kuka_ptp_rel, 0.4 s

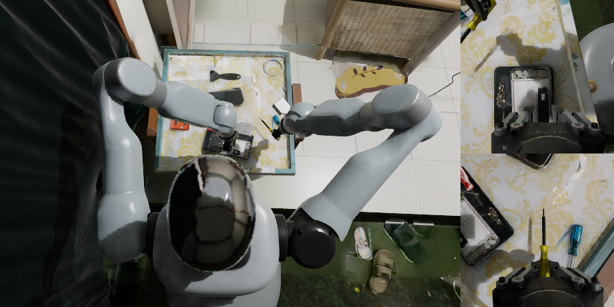R joints -124 -53 52 107 112 -20 8, 430 -201 58, 18 15 -97, 64 -77 0, 14. L joints -47 -86 110 -99 -79 31 14, 366 -33 51, -2 -12 -99, -98 22 0, 30. Camera -40 -26 1278, 30 0 -95, 2 -100 1

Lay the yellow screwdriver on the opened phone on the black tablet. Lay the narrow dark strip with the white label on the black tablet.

R: PTP_REL {A1 0.37, A2 -0.72, A3 -0.72, A4 0.00, A5 0.49, A6 0.68, A7 -0.30}
R: GRIP(0.0)
L: PTP_REL {A1 -1.23, A2 0.33, A3 -0.45, A4 -0.73, A5 -0.33, A6 0.36, A7 0.61}
L: GRIP(29.9)
